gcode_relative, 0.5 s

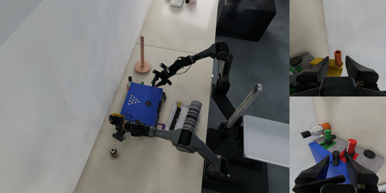R 448 -173 127, 61 30 -73, -77 -1 -64, 39. L 629 180 147, 76 -31 -57, 60 0 80, 39. Camera 316 639 1234, 13 -52 -84, -97 -25 0

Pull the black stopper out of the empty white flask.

T1 G91 G1 X-6.1 Y-13.4 Z48.7 A-7.5 B-8.7 C7.7 S39.7
T2 G91 G1 X-60.0 Y-3.8 Z43.8 A11.7 B-0.4 C-13.9 S62.2
